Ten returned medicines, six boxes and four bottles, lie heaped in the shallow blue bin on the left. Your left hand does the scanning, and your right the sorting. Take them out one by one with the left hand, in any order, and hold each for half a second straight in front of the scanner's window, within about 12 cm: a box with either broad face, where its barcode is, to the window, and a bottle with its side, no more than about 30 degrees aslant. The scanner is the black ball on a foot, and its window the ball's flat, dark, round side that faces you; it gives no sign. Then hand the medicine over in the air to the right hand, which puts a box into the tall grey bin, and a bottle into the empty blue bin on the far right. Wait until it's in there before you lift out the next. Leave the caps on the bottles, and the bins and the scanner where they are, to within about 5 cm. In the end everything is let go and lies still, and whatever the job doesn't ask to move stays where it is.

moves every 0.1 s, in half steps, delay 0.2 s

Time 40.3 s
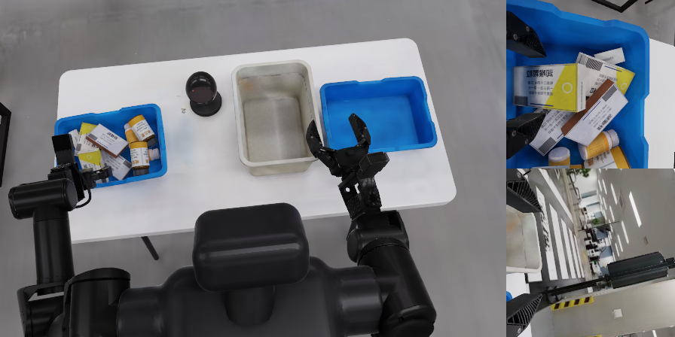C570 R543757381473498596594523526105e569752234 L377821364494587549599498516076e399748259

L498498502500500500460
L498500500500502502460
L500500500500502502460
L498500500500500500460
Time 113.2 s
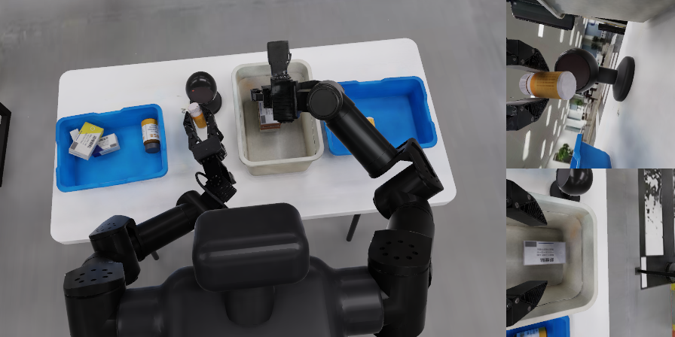C570 R509777405493582556600502509084e575732317 L455793400468511594408521466035e423750287

R466466467488506531500
R465460463487508535500
R461458461487508537500 L505480495505504495490
R459462458487508539500 L506460489508506489490
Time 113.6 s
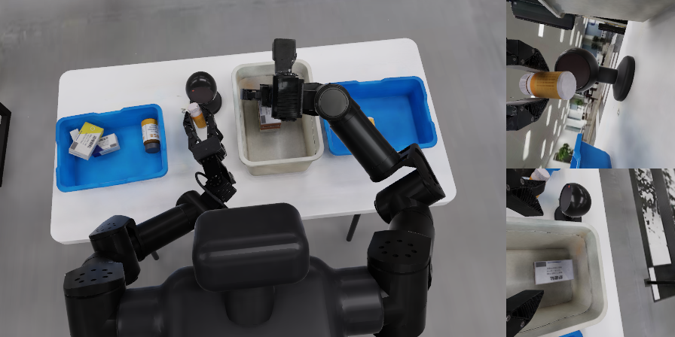C570 R504772400481584552598518506098e576733315 L454793400468511594408521466035e423750287

R457460460487508539500e515514476 L509428477515510480490
R455458458487506539500e515514476 L515404466520514472490
R459460458487506537500 L529392461527516467490
R457460458485508536500 L541390461529518463490
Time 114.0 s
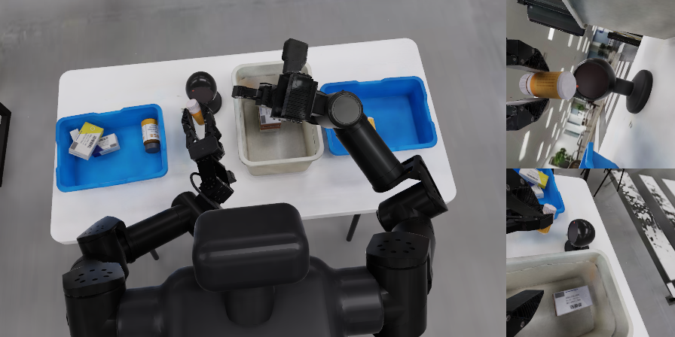C570 R494762391459579545588548496098e577738310 L455781397473506596410533473035e417749285

R461464463488506533500 L563410464530520460490
R466468467490506529500e505516474 L573426469530520460490
R477478477493504521500e510508483 L566456476522516469490
R484486484496502514500 L544478486513510479490e538520485
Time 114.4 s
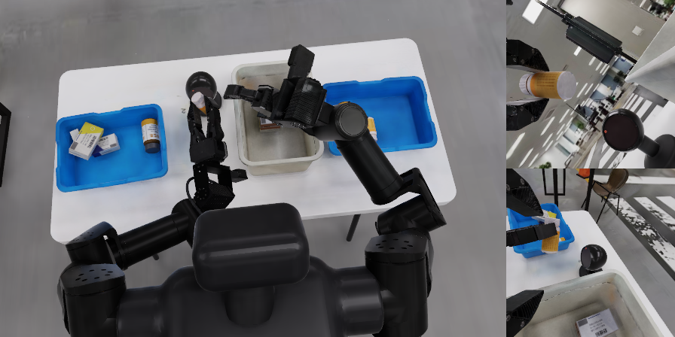C570 R486753383442571540573567487098e577742304 L465760390486490599420560495035e413749282

R491494491497502508500 L519496492505504491490e522512487
R494498497 L503504496
L496506499
hold
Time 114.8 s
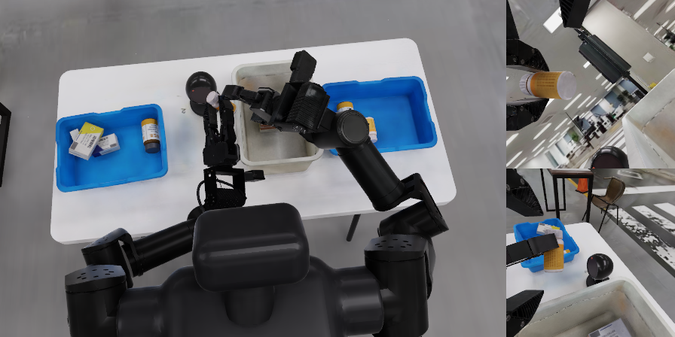C570 R484751381437567539567572484098e578743302 L474755387491482598428570506035e420752280

hold
R485512508
R474524515
R455540522502498502500
R443552531
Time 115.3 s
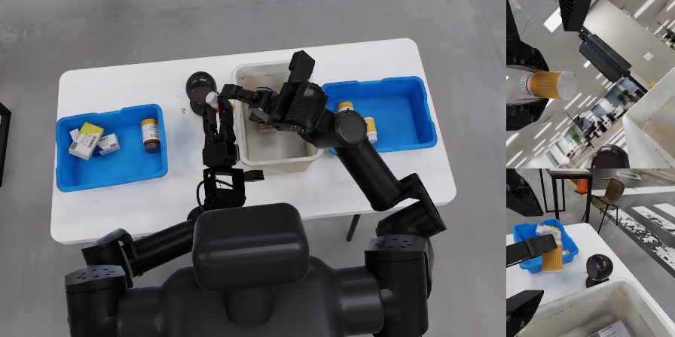C570 R482752382437567540567573484098e577744302 L473755387491482598428570506035e420752280

R455548522
R468532516
R485514508500500500460
R494504501500500500460
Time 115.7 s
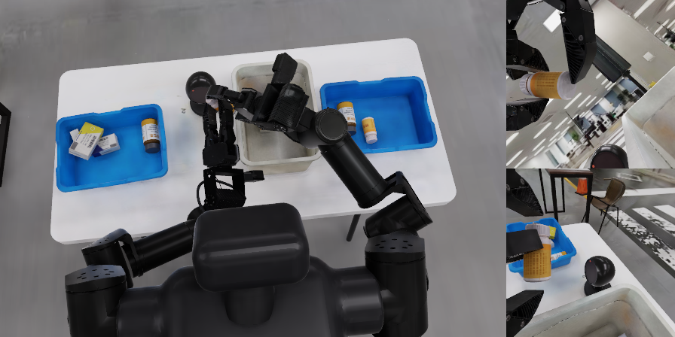C570 R474761387436566540566573485098e571744304 L473755387491482598428570506035e420752280

R498500500500500500460
R498500500500500500460
R498500500500500500460
R498500500500500500460
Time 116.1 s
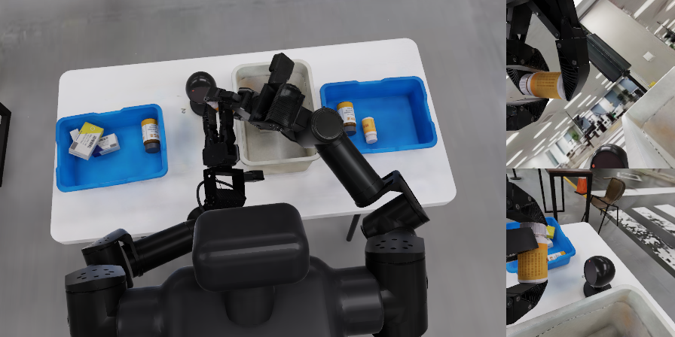C570 R472762388436566540566573484075e570744305 L473755387491482598428570506035e420752280

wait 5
L500498500500500500518
L500498500500500500518
L500498500500500500516
L500500502500500502506
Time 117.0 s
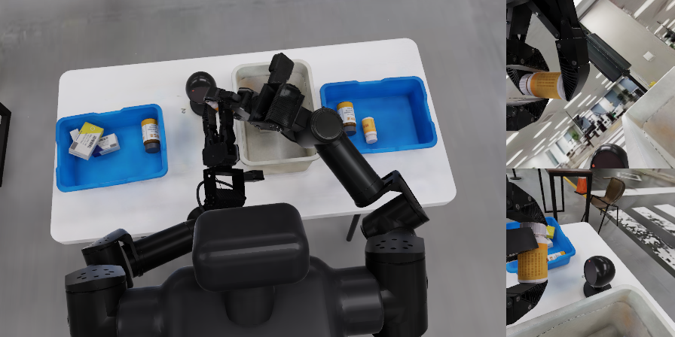C570 R472762388436566540566573484075e570744305 L473755387491482598429570506041e420752280

hold
hold
hold
hold
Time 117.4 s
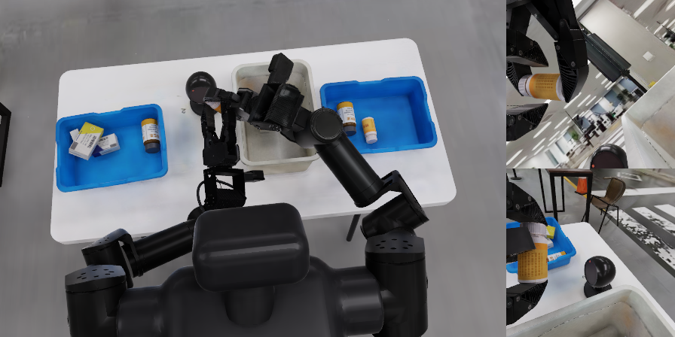C570 R472762388436566540566573484075e570744305 L473755387491483598428570506052e419752279

L500502486
L502506470
R524502505503500494490 L500518441499498496500
R547506512506498489490 L496524423497496492500
R590514524509496481490 L461538444489490476525
R619520532510496473490 L425546474485482462525
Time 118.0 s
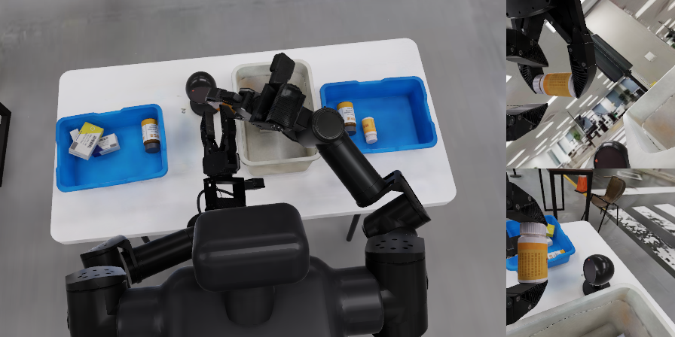C570 R475763388438567540568572486075e572743305 L473756380489482598429570505052e419753276

R638522540512498469490 L408542494486478456519
R634520536512498471490 L411542498486478456506e500508466
R638522536512498469490 L411538500485478458500e497508461
R638522536512496469490 L408542496484478455500
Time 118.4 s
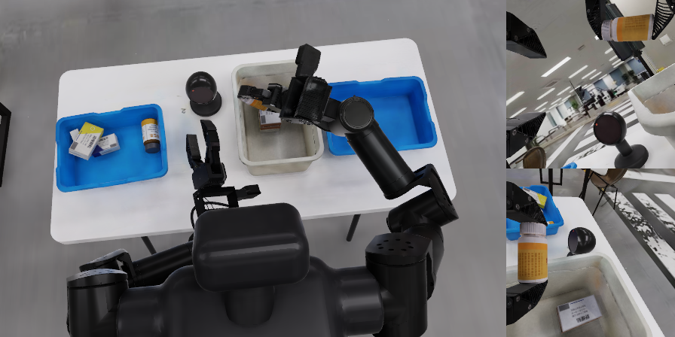C570 R498767394449574544580559493075e584737306 L459765375475497597450586490075e418755270

R636520536512496469490 L407538498486478456500
R638522536512498469490 L409534500487478458500e486500470
R636524536512496471490 L411534500488478456500e491504461
R637526534510496471490 L408540496486476456500
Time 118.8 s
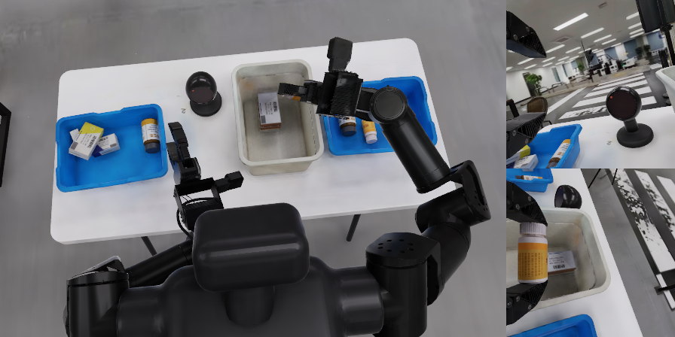C570 R526771401465579550591540500075e596729305 L440774375462518591481595474076e415755265

R635538530510498471490 L407536500487478458500
R630548527509498475490 L407534502487478458500e488498472
R624566520505498476490 L405530500488476456500e496502471
R621578518505498478490 L405538498486476456500
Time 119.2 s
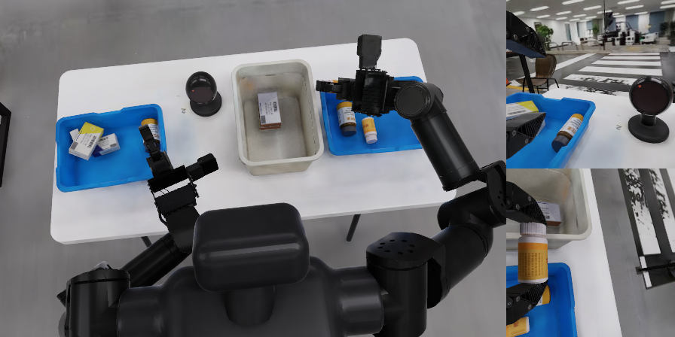C570 R553777409479580556598521506075e604722303 L422783376458540581516592463076e412755260

R611588517504498482490 L405534500485476458500
R609596514502498484490e495514491 L403534499485476458500
R595610514502500486490e480526501 L403532501487476458500
R577620516501502490490 L401534503487476460500
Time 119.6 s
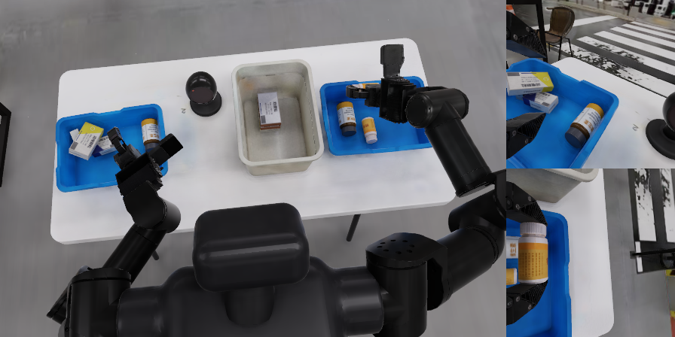C570 R577791415489579560599507509075e606721301 L404791375462562569550576459076e410754258

R539626509499500494490 L401534503487476458500
R513622508 L401534503487476458500
R497590504 L407532502487478462500
R501562496 L413530503487478464500
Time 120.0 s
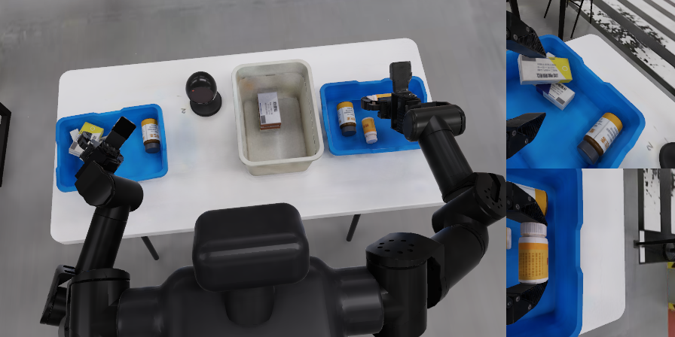C570 R590811418494578562600500509075e601726303 L389798376473577558574555461076e407753261

R504540501 L435522502491484473500
R498540498 L451514502494488483500
R498524498500500500514 L480510499497494492500
R500510498500500500513 L492502501
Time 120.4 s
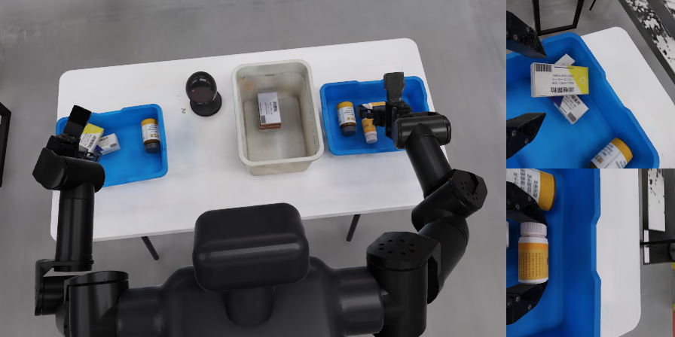C570 R590826419494579561600500509075e592730307 L372805376487587548590530469076e403749269

R500502500500500500511
R500502498498500498505 L502504500
L502504500
R496502499
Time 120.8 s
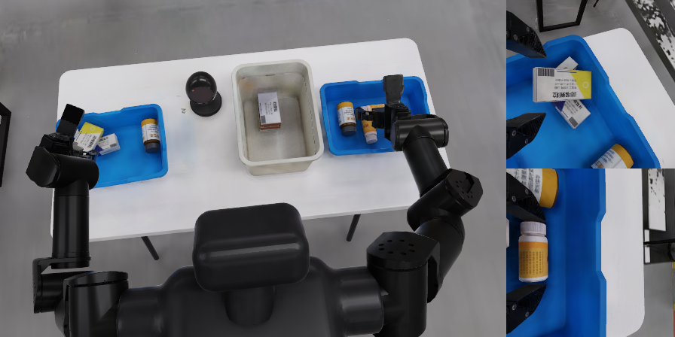C570 R590828419494579561600500509086e590731308 L370805376488588547591528470076e402748270

R496504499
R498504498
R498504498
R498502498
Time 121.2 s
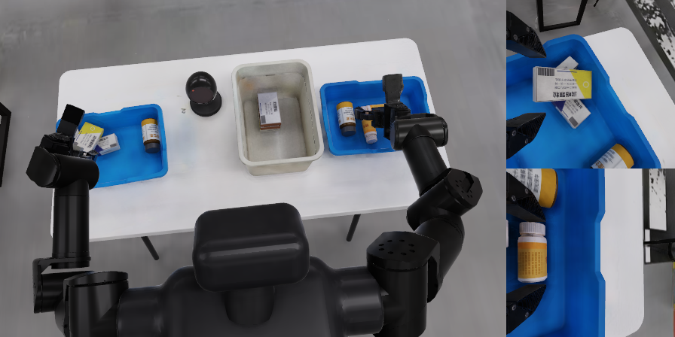C570 R590828419495579561600500509087e590731308 L370805376488588547591528470076e402748270

hold
R498504498
R501504496
R501504496
hold
R501504496
R501504496
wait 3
R502478498 L497514508
R502452500 L494528515
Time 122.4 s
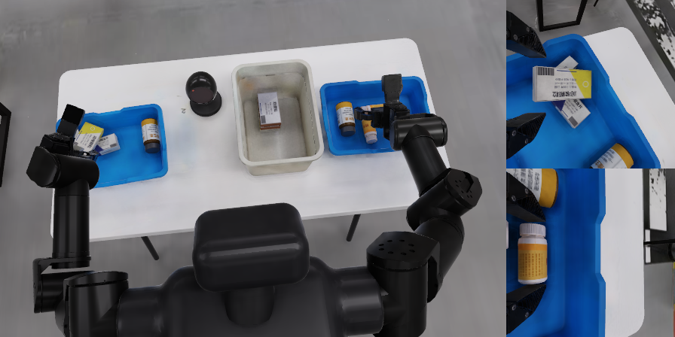C570 R589828419495579561600500509087e591731308 L370805376488588547591528470076e403748271

R502406500 L494540517
R497378492 L491542521500500502500
R499390494 L492536517
R497420496 L494528513
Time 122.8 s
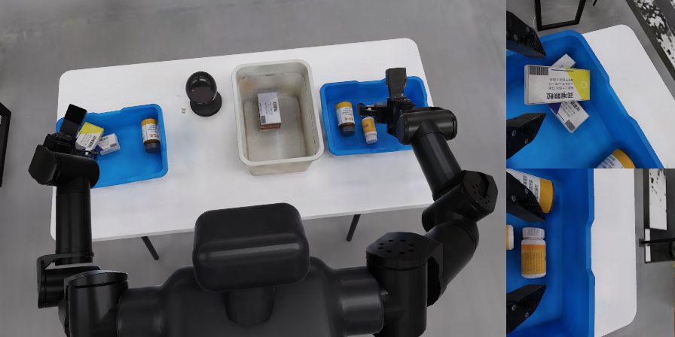C570 R590816417495580560600500508087e598727305 L369811380488587547591529470076e404748273

R497464494 L497514506500498502460
R500486500 L500504500500498500460
L500500498500500500460
L498500498500500500460
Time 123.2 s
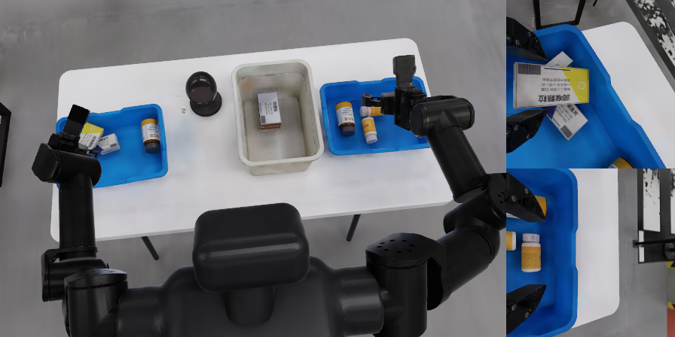C570 R590802416495579561600500509087e605722301 L368816382487587547591529471062e406748276

L498502498500500500460
L498500498500500500460
L499486494
L499470492
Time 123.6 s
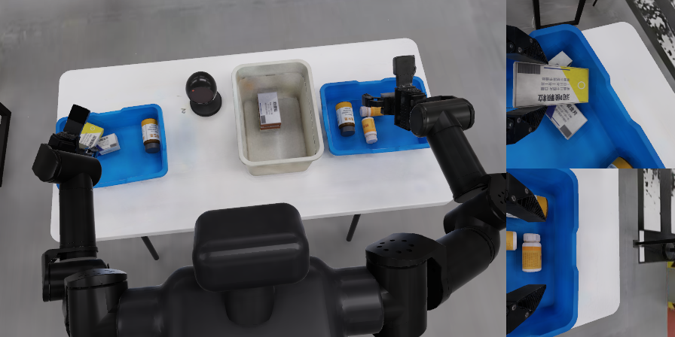C570 R590802416495579561600499509087e605722301 L368816382487587547591529471056e406748276

L498438488
L500416484
L500422488
L499442490
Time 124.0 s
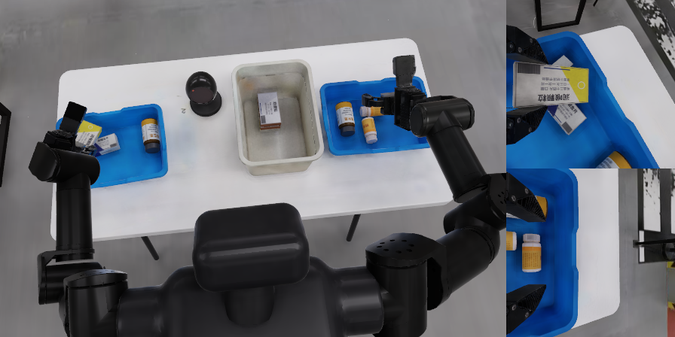C570 R590802416495579561600500509087e605722301 L369807380488587547591528471056e404747275

L501472492
L499490496
L499500496
L497500496
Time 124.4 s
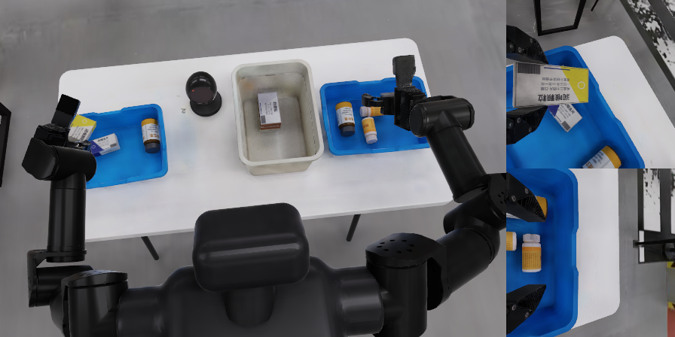C570 R590802416495579561600500509087e605722301 L369797379487587548591529471056e400746273

L497500496
L497500496
L497500496
hold
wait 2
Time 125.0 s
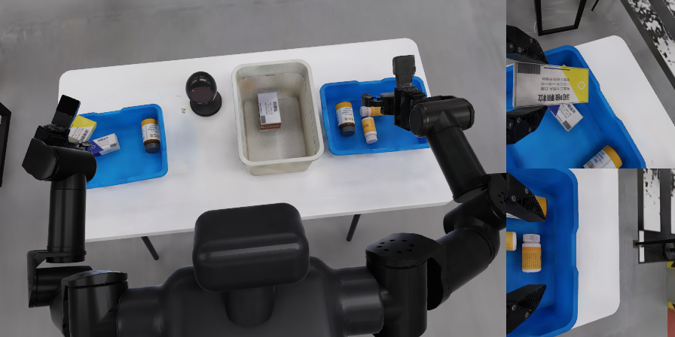C570 R590802416495579561600500509087e605722301 L369798379487587547591529471056e401746272

L518498504505510505490
L535498511511518509490
L568498517520534515490
L594494522528546520490
L608496520529552522490
L608496520529554522490
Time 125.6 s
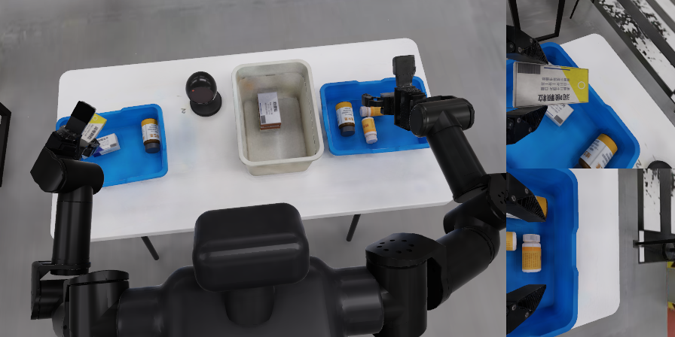C570 R590802416495579561600500509087e605722301 L378796382489580559581542459056e402749265

L608498520529554522490
L606498520529554524490
L606502520529554524490
L602504519529554524490
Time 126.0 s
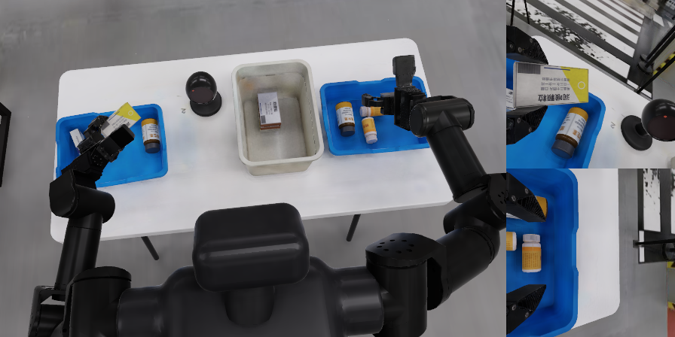C570 R590802416495579561600500509087e605722301 L400793388503563578553565445056e401750253

R491492495504498501494 L602508519527552524490
R479486491506498499494 L604506524529552524490
R460474481509494495495 L606506526529554522490
R441462474511492495500 L602510525529554524490
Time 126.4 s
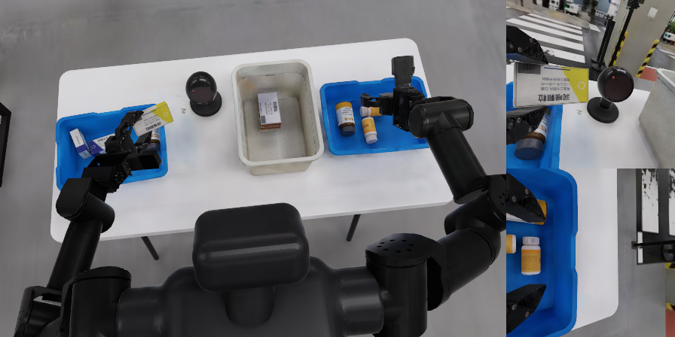C570 R588801416495578562600500509085e606722300 L422793392525547585518584448056e397747254

R428452468515490496500 L597510527529552524490
R422450466517490494500 L598510525529550522490
R418450463515488494500 L576506522522538517490
R414448462515488494500 L554504517515526512490
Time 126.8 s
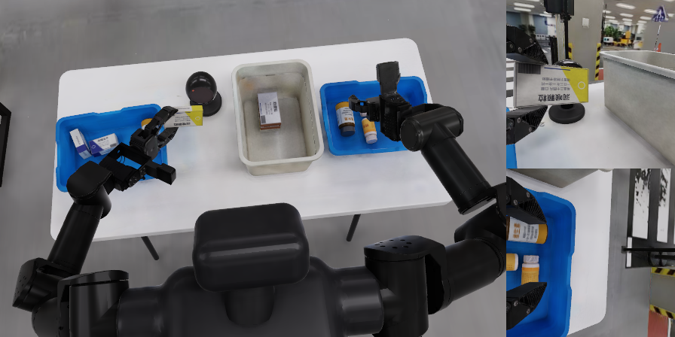C570 R576793411494572569599495514082e610722294 L443795397550535579485594468056e396744267

R418446465517490492500 L527500512507514505490
R416448463517488494500 L509500505
R416448463515488494500
R418450463515490494500e491520491 L504498501
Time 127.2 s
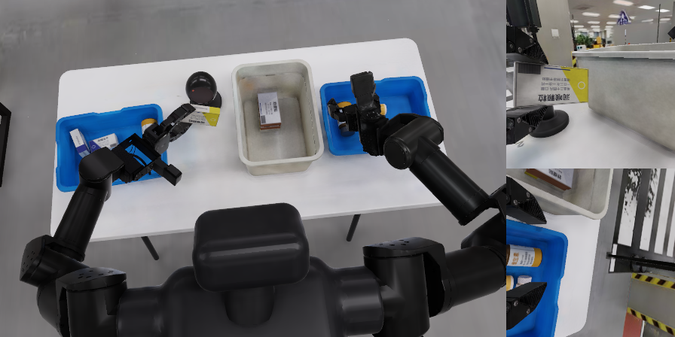C570 R560782404493564576597488520082e612723289 L452796399560532573474594480056e398742277

R412450462515488494500e485526494 L504498501
R412450462515488494500 L504498501
R414446464517488494500 L504498501
R412448462517488494500 L504496501
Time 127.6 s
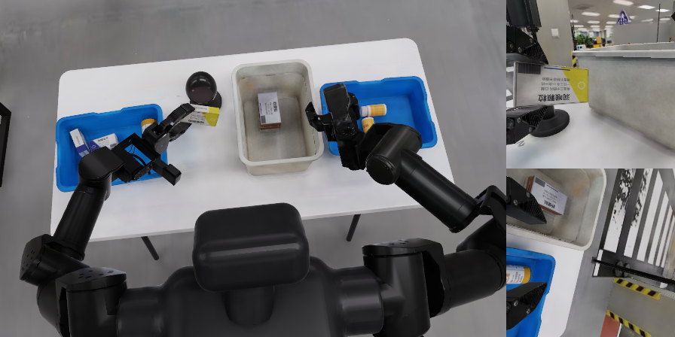C570 R543772397490556582595480525082e610726288 L452796399560532573474594480056e398742278

R410452462517488494500 L506478497496504503490
R408454462517488494500 L507462491489510509490
R406462461517488494500 L508422487482520516490
R404468461517488494500 L508396483477526523490
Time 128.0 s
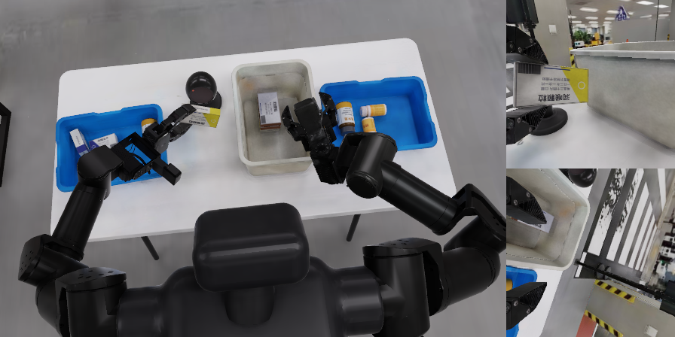C570 R527761389487546588592472528082e605731290 L452795398561536571471593477056e397741278

R401480457515488494500 L520376486476530527490
R399488456517486494500 L531382482472532529490
R399500456517486492500 L548396486470534530490
R401512455517486492500e439540502 L558412491470534530490
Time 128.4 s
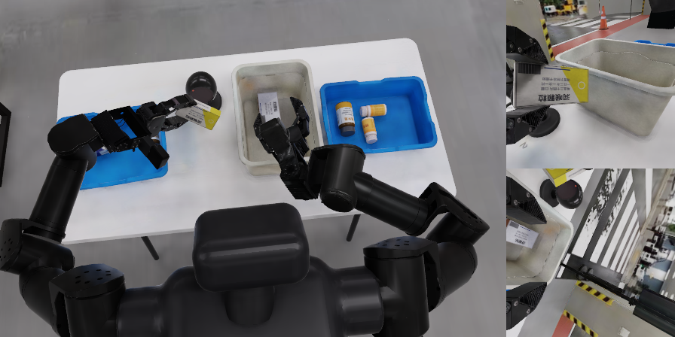C570 R508755382482535592588464531081e595738294 L455777393563560549451580465056e392731286

R407516457515488494500e444534499 L571432493470532528490
R415524457511488493500 L571444495472530527490
R439516470509492493500 L559460498479524519490
R458510480507494495500 L538472501486516514490
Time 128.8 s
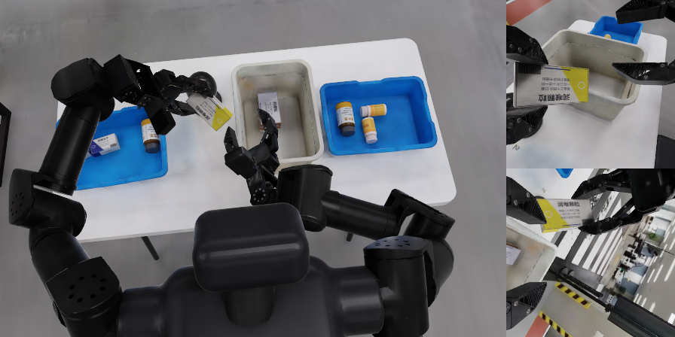C570 R489756374476524594583456533081e585745295 L467762389556581517427558463056e400720306

R481506491 L514488502493506507490
R492504497 L506494503
hold
hold
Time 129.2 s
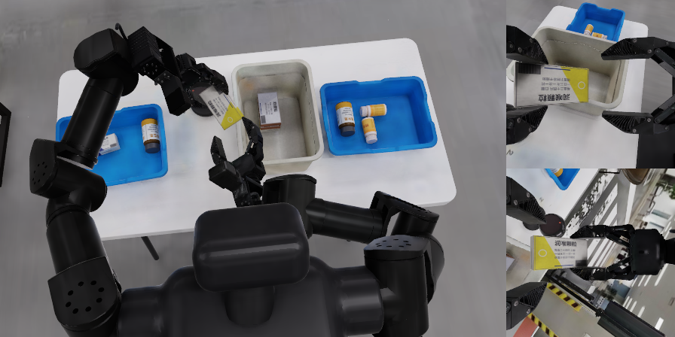C570 R482757371473521594581452534081e580746296 L474757389550586505419549466056e411712316

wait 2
R496506518
R492510533
R484514558
R480516576
R485510567
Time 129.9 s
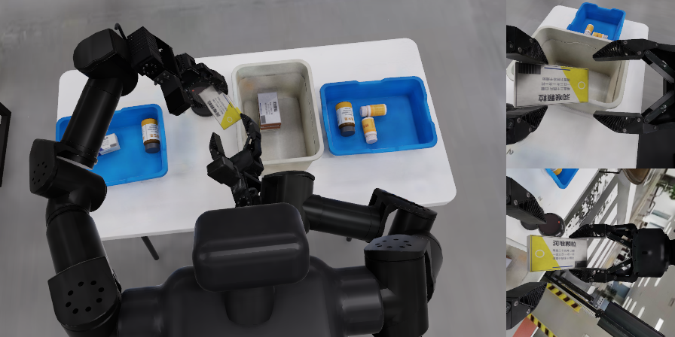C570 R480759375473521594581452534081e578746298 L474757389550586505419549466056e411712316

R492508545
R495504522500498502460
R499500508500498502460
R502498502500500500460
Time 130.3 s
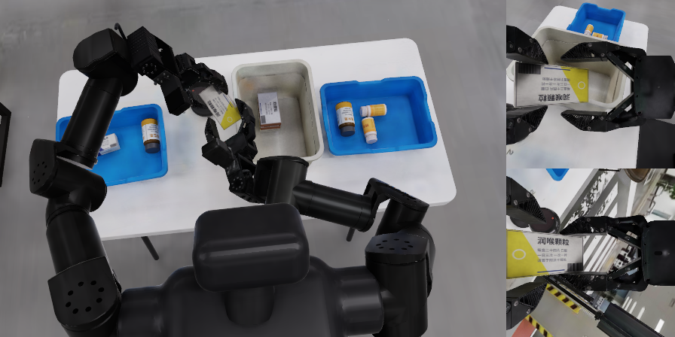C570 R477761386473521594581452534078e574745302 L474757389550586505419549466056e411712316

R502500502500500500460
R502500502500500500460
R502500502500500500460
hold
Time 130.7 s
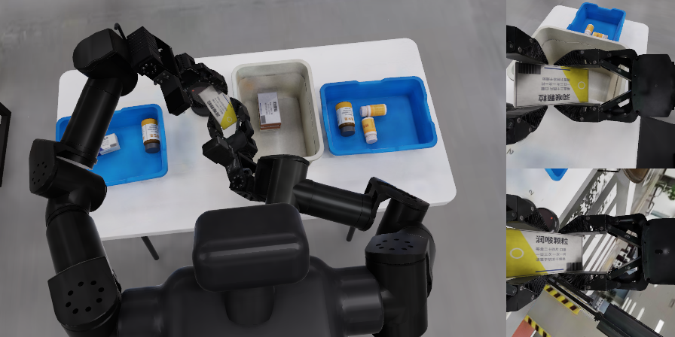C570 R477761386473521594581452534058e574745302 L474757389550586505419549466056e411712316

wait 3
L502498498500500500518
L502498498500500500518
L502500498500500500516
L496504501498500502507
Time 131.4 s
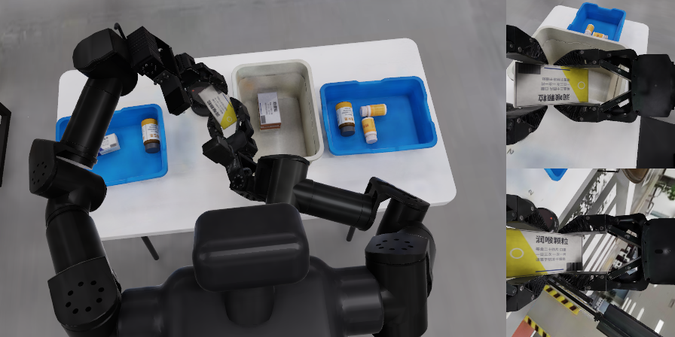C570 R477761387472521594581452534058e575745302 L474757389550586505419549466062e411712316

L496504501
L498504502
L498504500
L498504500
